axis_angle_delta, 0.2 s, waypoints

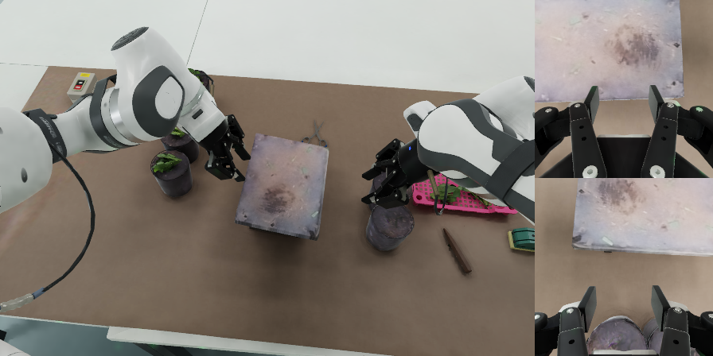R 422 -158 190, 4 51 -86, 100 -7 1, 56. L 454 108 187, -6 -46 -88, -99 10 2, 56. Camera -10 5 864, 54 6 -84, 9 -100 -1

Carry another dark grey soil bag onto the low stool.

right position: -1.8 -4.9 -0.3; rotation: -0.79 0.01 0.61 1.2; gripper: 5.6
left position: -1.0 -3.1 -0.3; rotation: -0.62 -0.26 0.74 3.6; gripper: 5.6
